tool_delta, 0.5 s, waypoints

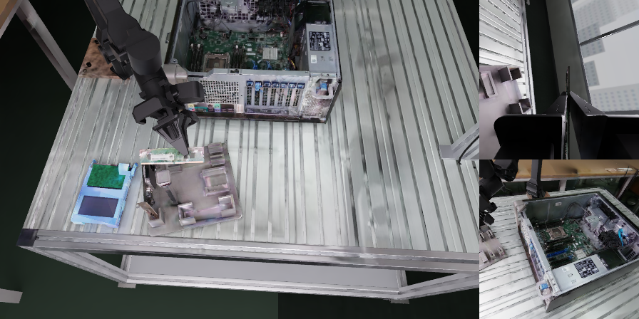R -110 551 305, 43 32 -84, -18 -88 -43, 2. Camera 749, 0 89 46, 100 0 0

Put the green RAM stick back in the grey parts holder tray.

R505480501517465607498
